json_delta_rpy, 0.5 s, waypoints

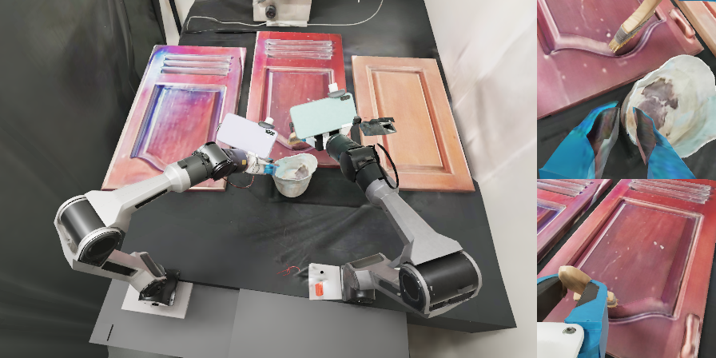R 397 -141 184, 80 22 -56, 27 -96 1, 25. L 322 -50 101, 46 -45 -76, -51 -84 19, 8. Camera -160 -35 883, 48 0 -88, -1 -100 -1

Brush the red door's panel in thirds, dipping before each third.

{"right": {"position": {"x": -0.2, "y": 0.7, "z": -6.8}, "rotation": {"roll": 0.0, "pitch": 0.2, "yaw": 0.1}, "grip": 0.00}, "left": {"rotation": {"roll": -0.1, "pitch": 0.1, "yaw": 0.0}, "grip": 0.04}}
